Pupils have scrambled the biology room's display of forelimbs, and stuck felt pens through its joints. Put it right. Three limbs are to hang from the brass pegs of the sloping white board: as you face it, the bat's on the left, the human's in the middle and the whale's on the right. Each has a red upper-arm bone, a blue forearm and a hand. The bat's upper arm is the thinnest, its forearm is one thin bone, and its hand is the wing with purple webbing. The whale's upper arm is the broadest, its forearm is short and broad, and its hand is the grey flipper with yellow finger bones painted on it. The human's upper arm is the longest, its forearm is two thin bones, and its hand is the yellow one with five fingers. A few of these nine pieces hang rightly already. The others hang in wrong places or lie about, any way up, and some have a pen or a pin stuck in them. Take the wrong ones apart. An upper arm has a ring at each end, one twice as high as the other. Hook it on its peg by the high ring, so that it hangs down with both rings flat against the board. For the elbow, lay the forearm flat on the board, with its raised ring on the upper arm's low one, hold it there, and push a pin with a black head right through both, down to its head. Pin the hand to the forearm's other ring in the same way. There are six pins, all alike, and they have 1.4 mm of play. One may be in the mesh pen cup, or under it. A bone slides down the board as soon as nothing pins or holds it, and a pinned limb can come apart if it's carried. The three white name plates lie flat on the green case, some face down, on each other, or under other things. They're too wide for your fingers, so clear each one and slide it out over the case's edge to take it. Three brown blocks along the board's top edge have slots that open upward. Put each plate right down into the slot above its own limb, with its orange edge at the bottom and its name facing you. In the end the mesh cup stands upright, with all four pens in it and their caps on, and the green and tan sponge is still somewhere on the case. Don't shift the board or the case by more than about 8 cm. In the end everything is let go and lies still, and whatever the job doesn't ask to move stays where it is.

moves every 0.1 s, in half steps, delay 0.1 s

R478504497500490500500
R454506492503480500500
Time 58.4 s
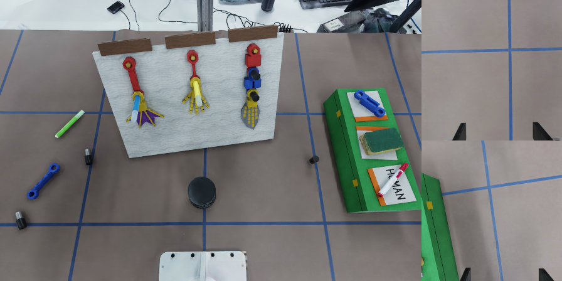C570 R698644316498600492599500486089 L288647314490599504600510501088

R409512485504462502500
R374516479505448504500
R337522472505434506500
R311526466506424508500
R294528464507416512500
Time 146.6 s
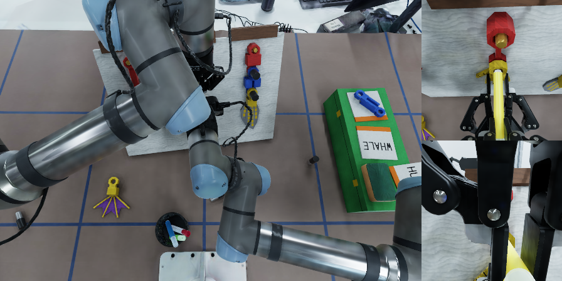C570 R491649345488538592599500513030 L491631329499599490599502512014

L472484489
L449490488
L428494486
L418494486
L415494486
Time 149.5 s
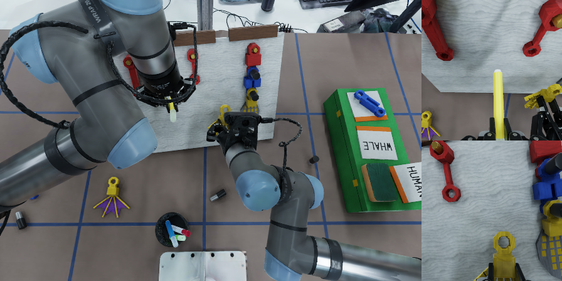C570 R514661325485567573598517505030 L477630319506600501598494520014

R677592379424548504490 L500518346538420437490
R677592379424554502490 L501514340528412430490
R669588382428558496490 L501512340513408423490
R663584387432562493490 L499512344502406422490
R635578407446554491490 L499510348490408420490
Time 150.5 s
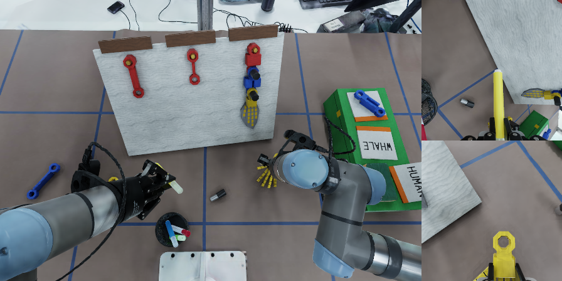C570 R555686296508597522588503452030 L477637275549578539523445581014

R514544495495504496490 L495512372452420421490
R506530498 L494512375447422422490
R503518498 L494514388448428427490
R502510499 L494516398450434433490
R502506499 L494512418457446445490
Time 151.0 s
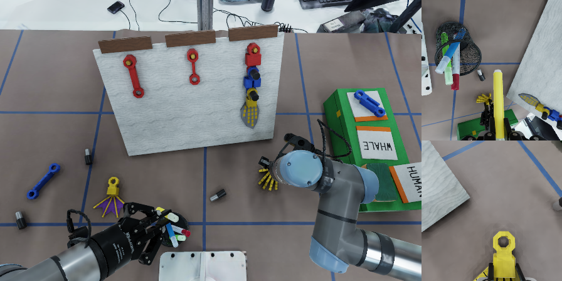C570 R557692295511598519586500450030 L477639256561566545468469590014

R502504499 L494510432465458456490
L495508454476472471490
L497506472484482482490
L496504485491490492490
L497502492496496495490
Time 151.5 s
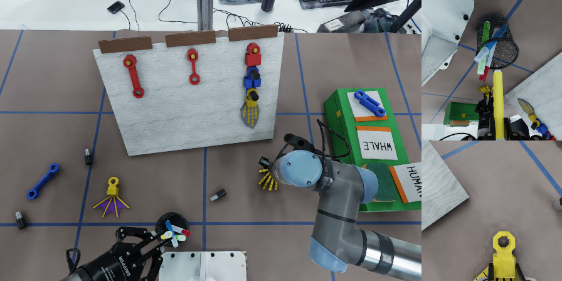C570 R557693295511598519586500450030 L477640247565560547446493584014

L498500497
hold
hold
hold
hold
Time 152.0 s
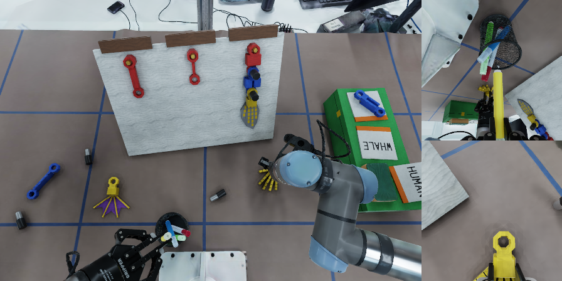C570 R557693295511598519586500450030 L476640246565559547444495583014

hold
hold
R500500500502500499514 L502506509
R500500500502500499514 L505512516
R498500501500500500514 L506520528
R498498501500500500514 L509524538
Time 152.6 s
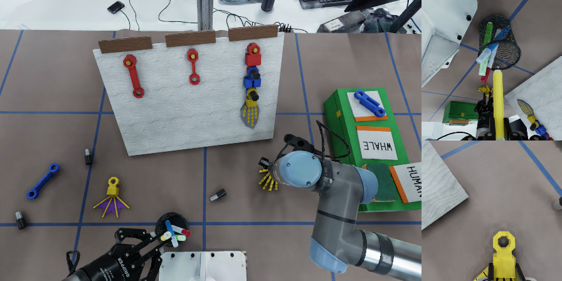C570 R557693295511597519586500450032 L476641247565559547445495583014

R498498501500500500509 L509528543
L510530547
L509532543
L509534538
R496478498 L507538530
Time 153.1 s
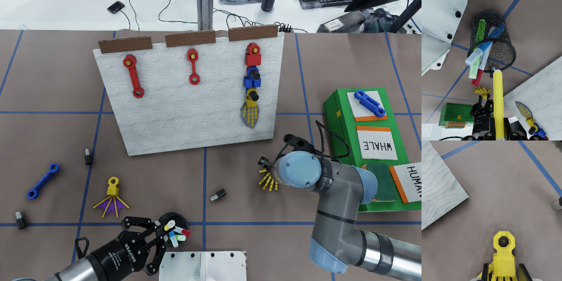C570 R557693295511597519586500450044 L477646253565559547445495583014

R494456492 L506540521
R483432498504496502500 L504546512
R474414502507492502500 L503550508
R452406523516480505500 L501558504
R432404543525472507500 L502564503
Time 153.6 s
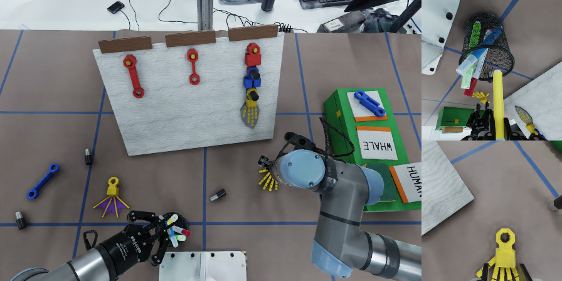C570 R555686295510597520587501451044 L478652256565559547445495583014

R404398569536460508500 L501572502
R383394587546454508500 L501580502
R365388600553450508495 L501580502
R355382610559448506495 L501578502
R350380614561452502493 L501558502
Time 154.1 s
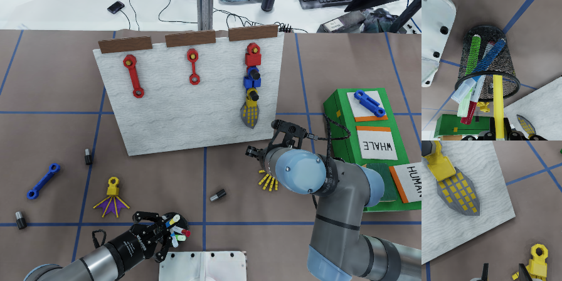C570 R541670305500592540595512471044 L478663256565559547445495583014

R350380617563454498490 L501538502
R350380617562460493495 L501522502
R350380617563464491500 L501510502
R350380617564470485495 L503504500
R350380617564476482500
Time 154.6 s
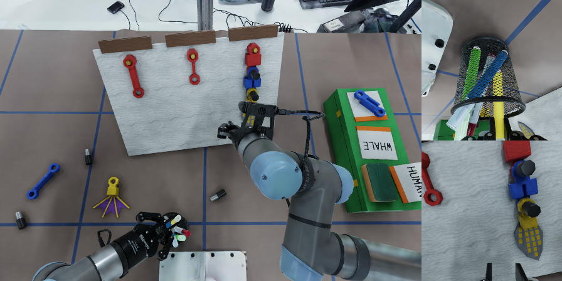C570 R518652323489574566599516499035 L478670256565559547445495583014

R360386609560482480500 L503496500
R368392601557486480500 L501496502
R392412583546490481500 L500496500
R411428568538494484500 L500496500
R441452544524496489500 L500496500
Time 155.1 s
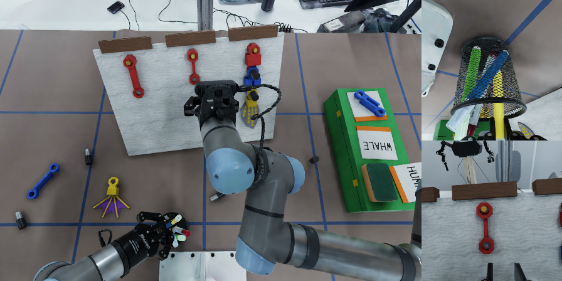C570 R497635339487553584599505512032 L478670256565559547445495583014

R463472527515498494500
R481486514509500496500
R490494507
R495498504
hold
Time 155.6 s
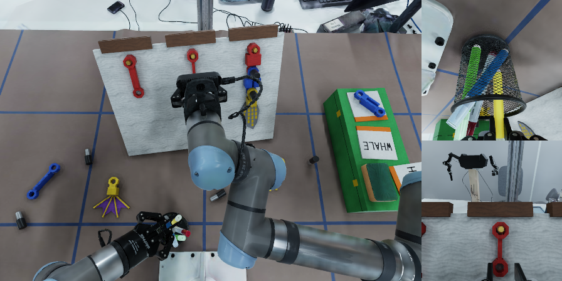C570 R492630344488546588599500513032 L478669256565559547445495583014

hold
hold
hold
hold
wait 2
R498504524 L500500500500500500514
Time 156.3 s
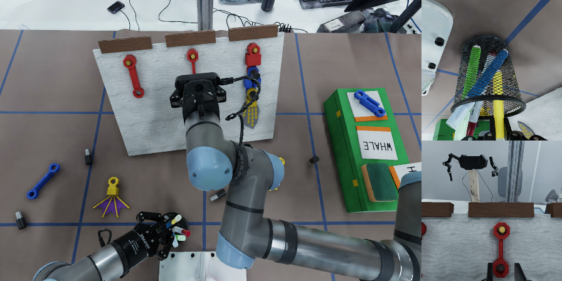C570 R491631344489545589599499513032 L478669256565559547445495583014

R493506548500502503500 L500500500500500500513
R491512564 L500500500500500500513
R492514576 L500500500500500500513
R490518574 L500500500500500500512
R492522570
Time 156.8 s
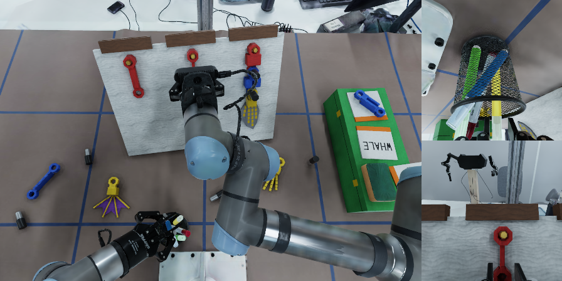C570 R490632350489545588599501513032 L478669256565559547445495583027

R495516554498502501468
R497512537498500501468
R498506521498500501468
R501502512
R500498507500500500480
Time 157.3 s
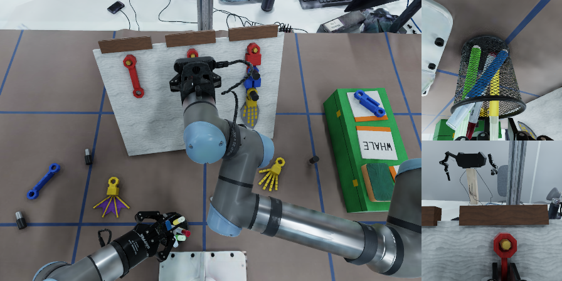C570 R489635357489546588599501512014 L478669256565559547445495583027

R501498504500500500493
R501498504500500500493
R502498503500500500493
R502498503
R502498503
R502498503
R502498503
R502498503 L494478495
R502498503 L487458490
R502498503 L478436491502500503500
R502498503 L472424493506502505500
R502498503 L470424513516508515500
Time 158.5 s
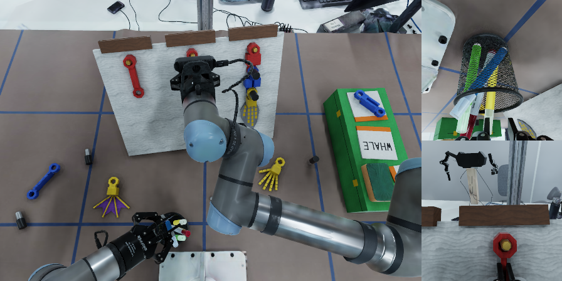C570 R489635357488546588599502512008 L477666255565559547445495583027

R502498503 L468428531526512525500
R502498503 L467436562543520541500
R502498503 L466444588556526555500
R502498503 L462450613566534568500
R502498503 L459452630573538578500
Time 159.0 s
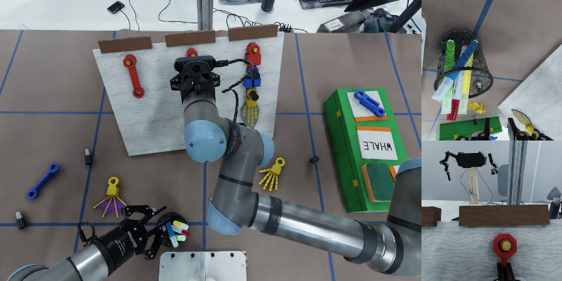C570 R489635357488546588599502513008 L472656261559561552454473584027

R502498503 L458454638574540587500
R502498503 L457452644574540592500
R502498503 L457452647572540596506
R502498503 L458452648570540600506
R502498503 L457452649565540604507
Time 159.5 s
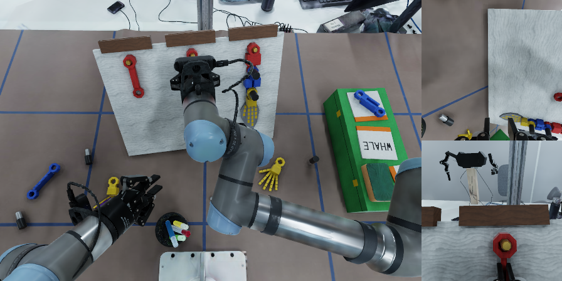C570 R489635357488546588599502513008 L466649281544562565493430571027

R502498503 L457452649560538607507
R502498503 L455452648555536611505
R502498503 L457452647550536615500
R502498503 L457452647544534617500
R502498503 L456454645541532619500
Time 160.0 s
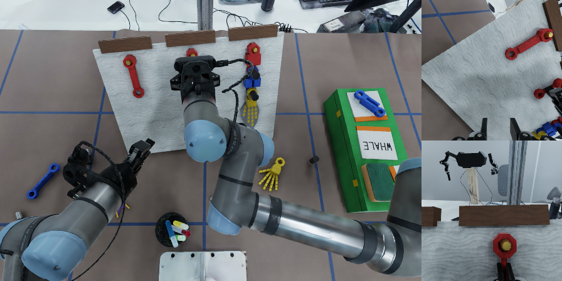C570 R489635357488546588599502513008 L460643303524558578549423542034

R502498503 L456454645535530621500
R502498503 L456454645531528622500
R502498503 L459456635524524617500
R502498503 L461458626518520611500
R502498503 L468466604512514593500
